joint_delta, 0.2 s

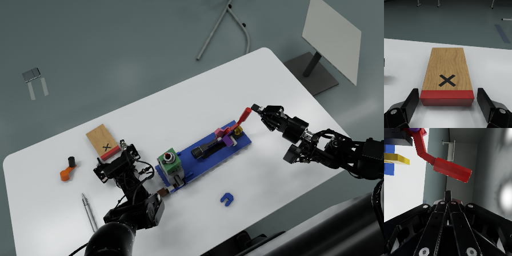R joints 1 -32 51 92 129 7 -20, 421 -207 140, 91 41 -9, 5 9 99, 0. L joints -55 9 24 -44 58 33 29, 554 274 14, 89 17 -43, 19 -98 0, 87. Camera 136 167 847, 40 -20 -89, -45 -89 0

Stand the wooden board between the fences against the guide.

L500500500499500500500497
